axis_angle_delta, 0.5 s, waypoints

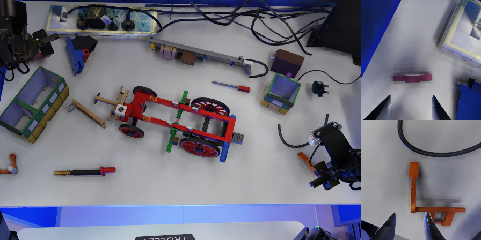R 192 -384 60, 24 12 -96, 42 -91 -1, 33. L 509 324 71, 49 12 -86, 38 -92 9, 46. Camera -4 10 856, 38 -7 -92, -4 -100 6

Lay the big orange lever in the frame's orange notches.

right position: 0.9 0.2 -2.7; rotation: 0.27 -0.75 -0.61 0.9; gripper: 3.4
left position: 0.0 0.0 0.0; rotation: 0.56 0.22 -0.80 0.1; gripper: 4.6
